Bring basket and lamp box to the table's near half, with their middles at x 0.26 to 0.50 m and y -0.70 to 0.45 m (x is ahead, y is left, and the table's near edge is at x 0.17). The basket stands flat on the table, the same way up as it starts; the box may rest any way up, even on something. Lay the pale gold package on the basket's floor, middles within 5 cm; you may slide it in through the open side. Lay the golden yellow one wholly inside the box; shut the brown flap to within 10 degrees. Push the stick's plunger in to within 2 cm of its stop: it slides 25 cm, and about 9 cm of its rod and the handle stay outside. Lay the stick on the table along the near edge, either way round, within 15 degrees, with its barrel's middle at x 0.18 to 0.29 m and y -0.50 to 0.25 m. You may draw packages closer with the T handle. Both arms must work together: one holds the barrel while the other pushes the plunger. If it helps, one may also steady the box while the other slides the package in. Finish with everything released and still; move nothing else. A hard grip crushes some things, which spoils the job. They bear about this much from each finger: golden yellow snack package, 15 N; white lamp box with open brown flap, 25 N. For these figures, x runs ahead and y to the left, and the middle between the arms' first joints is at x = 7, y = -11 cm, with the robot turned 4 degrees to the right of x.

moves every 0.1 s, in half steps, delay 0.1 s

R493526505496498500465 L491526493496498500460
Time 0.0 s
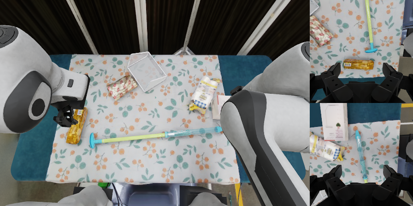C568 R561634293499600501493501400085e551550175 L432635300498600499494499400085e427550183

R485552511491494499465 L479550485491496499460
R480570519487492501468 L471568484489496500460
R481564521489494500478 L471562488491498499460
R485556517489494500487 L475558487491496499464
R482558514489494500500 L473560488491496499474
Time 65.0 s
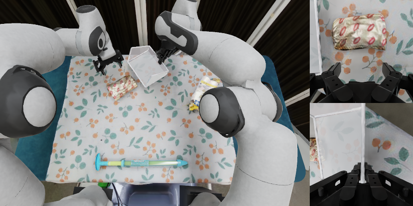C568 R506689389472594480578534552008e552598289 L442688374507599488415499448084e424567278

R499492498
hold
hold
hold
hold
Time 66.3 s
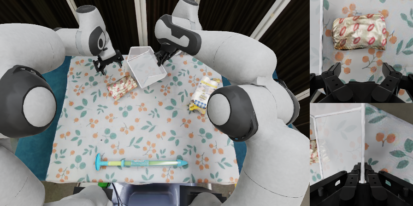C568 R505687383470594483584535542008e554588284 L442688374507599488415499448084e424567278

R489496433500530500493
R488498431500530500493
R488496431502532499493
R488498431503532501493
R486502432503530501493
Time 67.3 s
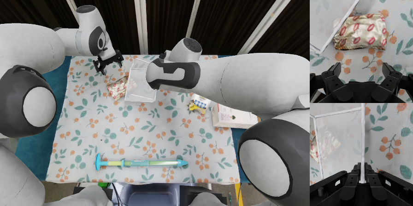C568 R499686346466594503593534490008e553557259 L442688374507599488415499448084e424567278

R485500435501532502493
R485500435502532499493
R487500434502530499493
R484498435502530499493
R485498435501530502493 L497520499508500503500
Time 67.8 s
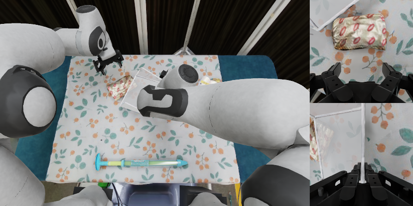C568 R496687328468594512587534464008e548550247 L442688374507599488415499448084e425567278

R486498436500530500493 L497540497517502508500
R485500435502530499493 L499552492517502510500
R484500435502530499493 L501544491513502510500
R483500433503530501493 L496530500509502505500
R485498435503530501493 L496532500505500502500
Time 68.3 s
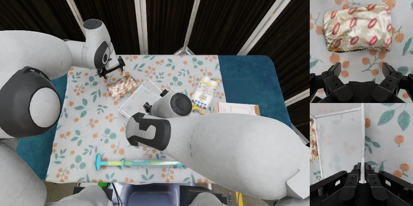C568 R493687310473594521573534441008e542547237 L442698373501600498414500450084e426568278

R486512445502528499493 L499534498
R487526453500522500493 L500528500
R490524476500512500493 L501516502
R496526500 L499516503
R493524509 L500518500
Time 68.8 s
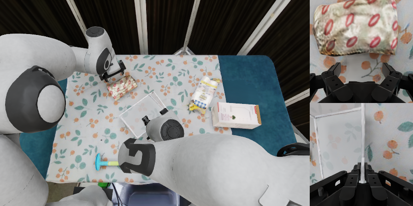C568 R491692298478594526561534428008e539547236 L442704373501600499414500450084e426571281

R492528506 L502520499
R493522505 L501510502
R492514506e511518541
R493514503e510518539
R493510505
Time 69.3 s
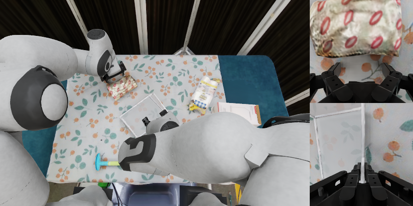C568 R491697298478594526561534428008e540551246 L442707373501600500414500449084e426572282

R493508505
R493508503
R493514503
R495514504
R494506507
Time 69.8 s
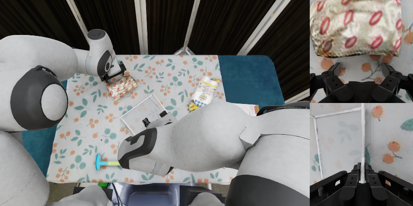C568 R491700298478594526561534428008e541554252 L442707373500600500414500449084e426572282

R495502504
R494502502
R494502502
R494502502
R494502502
R494502502
R496502502
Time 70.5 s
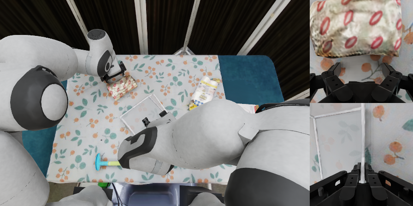C568 R491701299478594526560534428008e541555254 L442707373500600500414500449084e427572282

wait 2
L505500487
L511500476
L519498462501498502500
L521498457501494502500
L524500453500494500500
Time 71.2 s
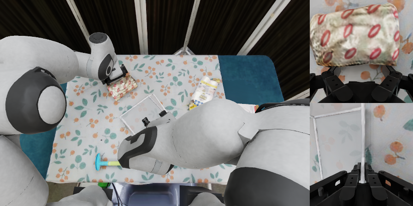C568 R491701299478594526560534428008e541555254 L445707368500600500414500448084e427569280

L522500454500494500500
L520500455500494500500
L524498453500494500500
L524500455500494500500
L523500456500494500500
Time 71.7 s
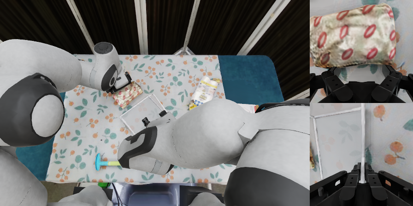C568 R491701299478594526560534428008e541555254 L450707357500600500417500444084e430564275

L523500458500494500500
L525500457500494500500
L526500454500494500500
L532504447500494500500
L528498458502492499500
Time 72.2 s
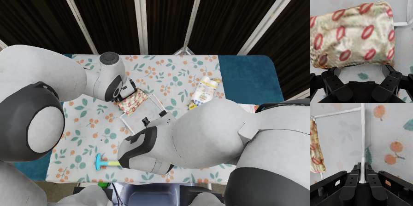C568 R491701299478594526560534428008e541555254 L457707344500600500420499440084e434560270

L523496458500492500500
L526494459
L528492462500496500500
L517494478
L513498484
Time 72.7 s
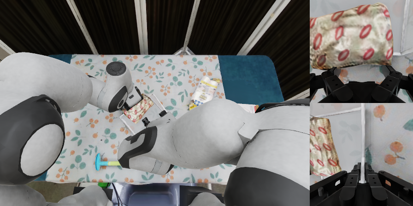C568 R491701299478594526560534428008e541555254 L464706334499600500423500436084e437556265

L513500484
L517498480
L513496486
L507498491
L507502491
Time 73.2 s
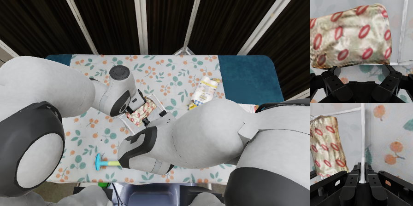C568 R491701299478594526560534428008e541555254 L467706329499600500424500436084e438555262

L511502489
L511498489
L509498490
L506498493
hold
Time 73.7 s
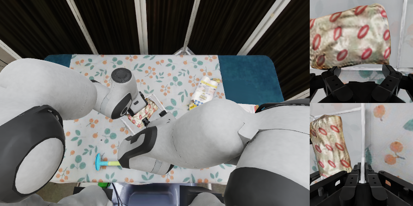C568 R491701299478594526560534428008e541555254 L469706327500600500424500436084e439554261

hold
hold
hold
R499502498500500500515 L488496514
R499502498500500500515 L477492527
R499502498500500500514 L473466529
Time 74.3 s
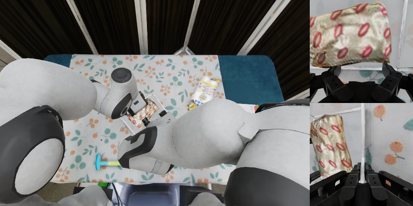C568 R491701299478594526560534428013e541555254 L468705328500600500424500435084e438554261

R499498503500500500505 L483444520
L495444509
R506472493 L494434507
R515446483 L489422511
R518416481497500497540 L487398514
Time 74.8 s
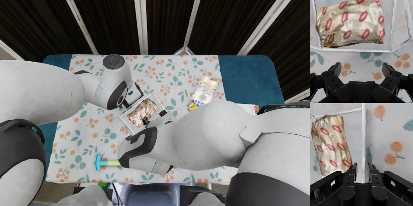C568 R491698299478594526560534428023e541553249 L464691333499600501424500435084e436550253

R517410484493500494540 L488396512
R509424492491500495540 L495448504
R515458494493500494540 L498490501
R510478502494500496540 L504512498
R504476505497500497533 L503506501
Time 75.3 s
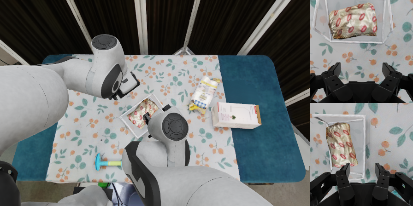C568 R494681296481596522562529427057e539543212 L462675335499600500424500435084e435545242

R504476500497500497524
R503484497497500499515
R504488498497500499506e490504472
R503484501e488504471
R502484499497500497500
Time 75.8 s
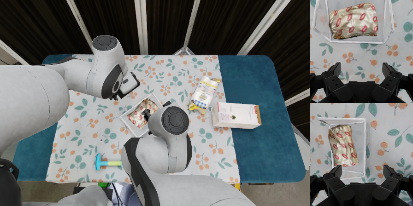C568 R495676297483597520562526426085e538543205 L462676335500600500424500435084e435545242

R501484497
R502492499
hold
hold
hold
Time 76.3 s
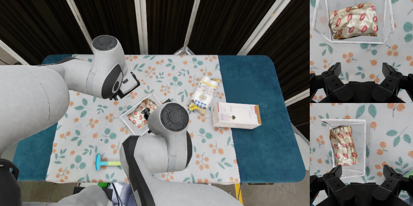C568 R495674297484597519562525426085e536544200 L462676335500600500424500435084e435545242

hold
hold
hold
hold
hold
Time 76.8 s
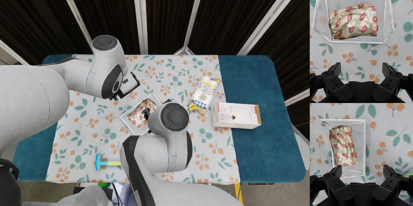C568 R496674297484597518562524426085e536544200 L462676335500600500424500435084e435545242

hold
hold
hold
hold
hold
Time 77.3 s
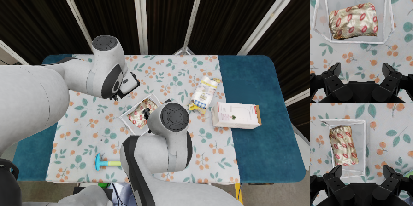C568 R496674297484597518562524426085e536544200 L462676335500600500424500435084e435545242

done
